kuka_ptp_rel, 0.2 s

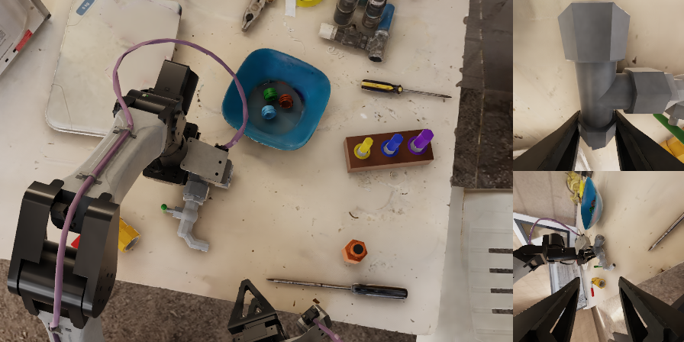R joints 82 69 23 2 50 118, 163 22 132, 82 36 -45, -35 -31 -89, 52. L joints -6 118 77 -50 2 89, 366 186 21, -1 -4 -100, -100 8 1, 40. Camera 142 12 990, 23 4 -97, 17 -99 0

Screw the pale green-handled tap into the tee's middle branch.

R: GRIP(52.2)
L: PTP_REL {A1 -0.05, A2 -0.02, A3 0.00, A4 0.03, A5 0.02, A6 0.03}
L: GRIP(0.0)
